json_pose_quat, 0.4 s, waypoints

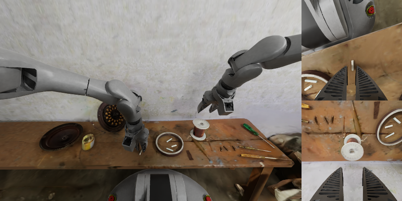R 437 -261 196, 50 1 -86, -3 100 0, 58. L 312 96 31, 17 -6 -98, 31 95 0, 24. Base. Camera -126 27 595, 86 2 -51, 1 -100 -2
{"right": {"position": [0.437, -0.261, 0.196], "rotation": [0.260, -0.016, 0.965, 0.003], "gripper": 0.058}, "left": {"position": [0.312, 0.096, 0.031], "rotation": [0.091, 0.154, 0.984, -0.016], "gripper": 0.024}, "base": [0.000, 0.000, 0.000]}

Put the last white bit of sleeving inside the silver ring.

{"right": {"gripper": 0.060}, "left": {"position": [0.310, 0.098, 0.016], "rotation": [0.088, 0.156, 0.984, -0.015], "gripper": 0.026}, "base": [0.000, 0.000, -0.001]}
